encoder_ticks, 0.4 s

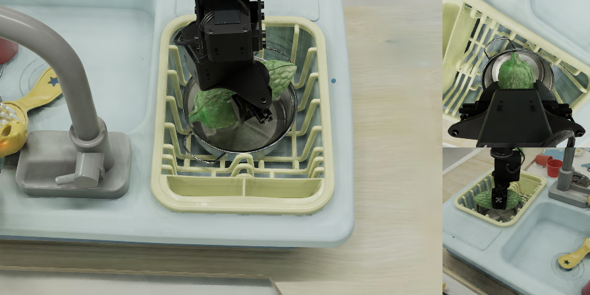R joints 4 0 26 6 65 63, 267 33 89, -3 8 -100, -88 -47 -1, 40. Camera 580 14 600, -45 1 -89, 0 100 1
2092,2047,2349,2111,2789,2762,40

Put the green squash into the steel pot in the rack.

2095,2058,2356,2112,2782,2762,56
